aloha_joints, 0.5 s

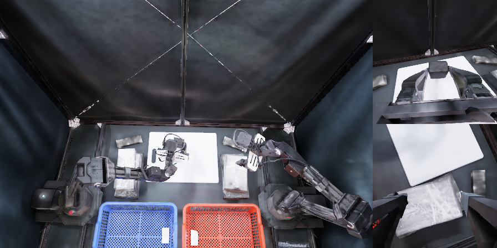R joints -47 -35 36 12 62 -27, 170 -251 238, 18 44 -88, 93 -38 0, 60. L joints 13 27 16 89 54 -134, 276 18 101, 88 -26 -40, -23 -97 12, 53. Camera -211 -1 1255, 46 -2 -89, 1 -100 3
[0.221, 0.468, 0.275, 1.559, 0.935, -2.331, 0.90, -0.819, -0.617, 0.629, 0.214, 1.089, -0.470, 1.00]

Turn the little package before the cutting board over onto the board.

[0.268, 0.704, 0.291, 2.050, 1.184, -2.626, 0.78, -0.819, -0.617, 0.629, 0.214, 1.089, -0.470, 1.00]
